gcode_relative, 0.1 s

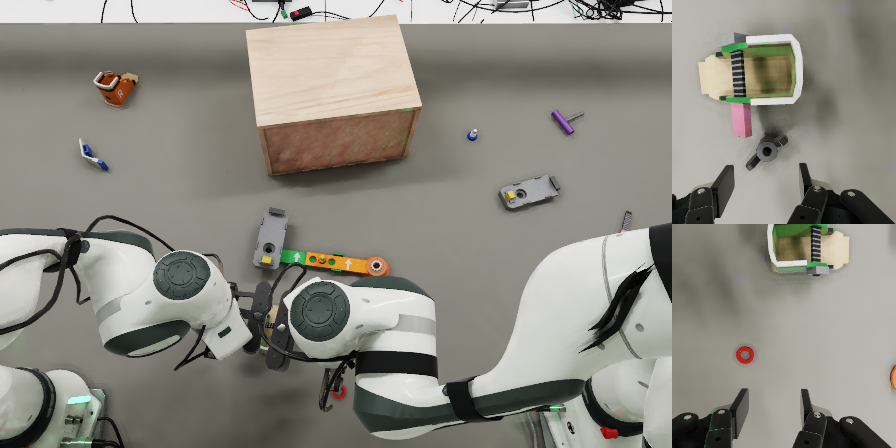R 70 -34 143, 1 -10 -99, 98 -21 3, 48. L 134 184 69, 0 1 -100, -99 17 0, 58. Camera -60 -3 1028, 40 -3 -92, -3 -100 2

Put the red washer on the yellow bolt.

T1 G91 G1 X-6.9 Y1.3 Z-11.4 A0.8 B-0.1 C-0.2 S41.9
T2 G91 G1 X0.0 Y0.0 Z0.0 A0.0 B0.0 C0.0 S58.3
